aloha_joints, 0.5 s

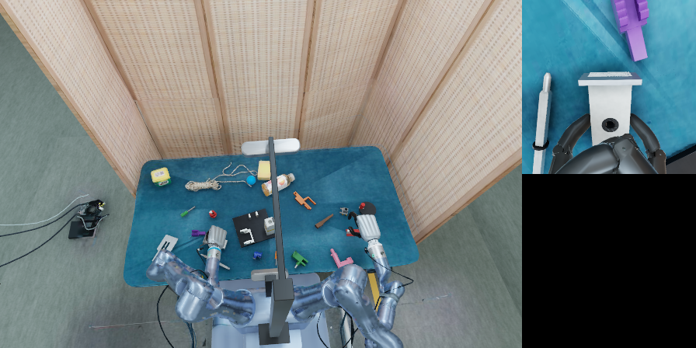R joints -37 -114 91 -92 -27 -42 -106, 319 -365 193, 36 71 -60, 85 0 52, 29, tips -31 99 112, -51 120 134, -52 87 95, -55 85 65, -70 83 53. L joints -38 -101 3 -100 42 89 79, 336 242 25, 3 6 -100, 94 -33 1, 40, tips 23 97 120, 45 125 139, 38 76 82, 48 74 63, 62 70 51. Camera -181 36 1406, 54 -2 -84, -6 -100 -1
[-0.659, -1.755, 0.061, -1.746, 0.730, 1.553, 1.387, 0.42, 0.023, 0.097, 0.120, 0.045, 0.125, 0.139, 0.038, 0.076, 0.082, 0.048, 0.074, 0.063, 0.062, 0.070, 0.051, -0.639, -1.993, 1.585, -1.602, -0.480, -0.730, -1.847, 0.31, -0.031, 0.099, 0.112, -0.051, 0.120, 0.134, -0.052, 0.087, 0.095, -0.055, 0.085, 0.065, -0.070, 0.083, 0.053]

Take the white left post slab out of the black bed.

[-0.651, -1.784, 0.070, -1.691, 0.740, 1.535, 1.362, 0.00, 0.023, 0.097, 0.121, 0.045, 0.125, 0.139, 0.038, 0.076, 0.082, 0.048, 0.074, 0.063, 0.062, 0.070, 0.051, -0.639, -1.993, 1.585, -1.602, -0.480, -0.730, -1.847, 0.36, -0.031, 0.099, 0.111, -0.051, 0.120, 0.134, -0.052, 0.087, 0.095, -0.055, 0.085, 0.065, -0.070, 0.083, 0.053]
